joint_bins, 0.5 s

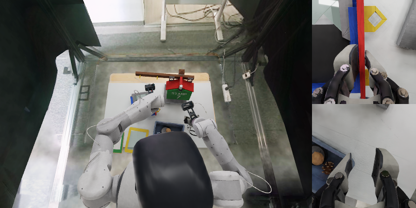R joints -87 -53 71 -127 -60 16 80, 404 -178 143, 54 20 -81, 35 -94 0, 33. L joints 32 -85 -9 -56 4 56 -41, 545 44 57, 40 6 -92, 16 -99 1, 9. Camera 29 17 1239, 39 1 -92, 0 -100 -1

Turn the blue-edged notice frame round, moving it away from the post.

128 128 128 128 128 128 128 65 134 123 127 141 129 119 135 0
